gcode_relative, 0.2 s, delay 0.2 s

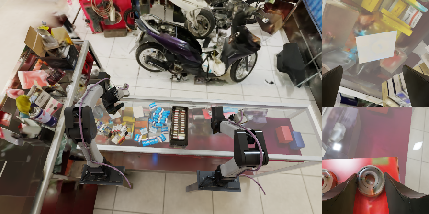R 287 -435 69, 21 -92 -32, -97 -24 5, 39. L 374 318 83, 13 -22 -97, -87 -49 -1, 87. Camera -104 10 1003, 47 1 -88, 5 -100 1

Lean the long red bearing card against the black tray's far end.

T1 G91 G1 X15.9 Y16.2 Z3.2 A2.9 B1.9 C3.9 S0.0
